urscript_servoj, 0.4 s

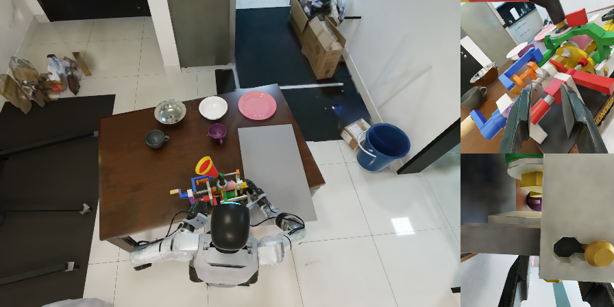R joints -39 -49 79 21 -28 0 -39, 351 -65 77, 78 63 -2, 2 0 100, 43. L joints 11 58 -52 -23 1 -16 45, 222 127 131, 93 -35 -2, -31 -81 -50, 30. Camera -181 -16 1235, 51 3 -86, 7 -100 0
servoj([-0.6825, -0.8475, 1.3736, 0.3622, -0.4952, 0.0059, -0.6802]) # right
rq_move(118) # right
servoj([0.1880, 1.0208, -0.9087, -0.4057, 0.0162, -0.2809, 0.7908]) # left
rq_move(159) # left

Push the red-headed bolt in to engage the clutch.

servoj([-0.6256, -1.0608, 1.3683, 0.0169, -0.4677, 0.1612, -0.5224]) # right
rq_move(116) # right
servoj([0.2189, 0.9683, -0.9270, -0.4253, 0.2188, -0.0218, 0.8855]) # left
